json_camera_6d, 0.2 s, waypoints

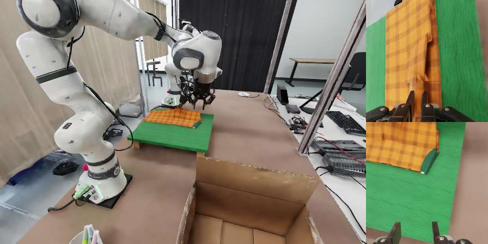R 82 -77 808, -4 64 76, 100 6 1, 44. L -24 -119 1198, -46 89 -1, 23 13 96, 12. Camera 649, 0 -87 -49
{"right": {"position": [0.082, -0.077, 0.808], "rotation": [0.036, -0.764, 0.645, 0.998, 0.056, 0.010], "gripper": 0.044}, "left": {"position": [-0.024, -0.119, 1.198], "rotation": [-0.857, -0.440, 0.270, 0.234, 0.135, 0.963], "gripper": 0.012}}

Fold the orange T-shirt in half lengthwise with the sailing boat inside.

{"right": {"position": [0.088, -0.074, 0.848], "rotation": [0.129, -0.710, 0.692, 0.991, 0.113, -0.069], "gripper": 0.044}, "left": {"position": [-0.016, -0.107, 1.212], "rotation": [-0.863, -0.427, 0.272, 0.237, 0.134, 0.962], "gripper": 0.000}}
